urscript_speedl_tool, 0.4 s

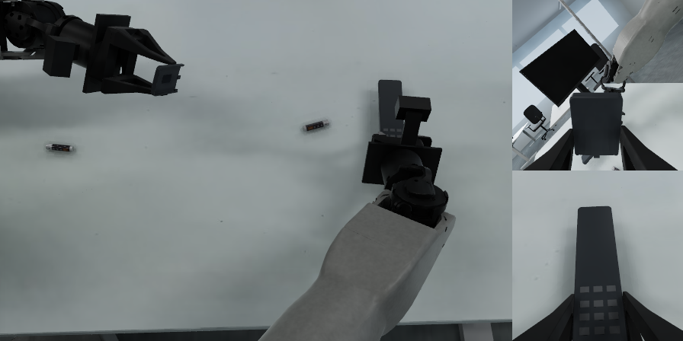R 213 769 395, 8 59 80, 100 0 -10, 38. L -120 589 392, 88 -10 -47, -28 68 -68, 37. Camera 805, 0 91 41, 100 0 0

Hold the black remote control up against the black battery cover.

speedl(in_tool([0.057, -0.038, -0.101, 0.15, 0.19, 0.08]), a=5) # right
rq_move(255) # right
speedl(in_tool([-0.001, 0.006, 0.019, -0.06, 0.08, -0.39]), a=5) # left
rq_move(167) # left
